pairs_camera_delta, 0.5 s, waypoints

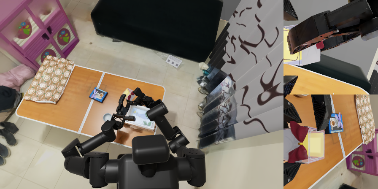R -87 11 1249, -65 -17 74, 57 -75 33, 80. L -110 15 1255, 31 -83 47, 25 55 80, 107. Camera 1317, 1 -39 -92

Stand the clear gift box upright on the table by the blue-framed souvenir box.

R: position x=+0 y=+0 z=+0 rotation rx=+0.1 ry=-0.1 rz=-0.1 grip=-41 | L: position x=+2 y=-6 z=-1 rotation rx=+0.2 ry=+0.2 rz=-0.1 grip=-68
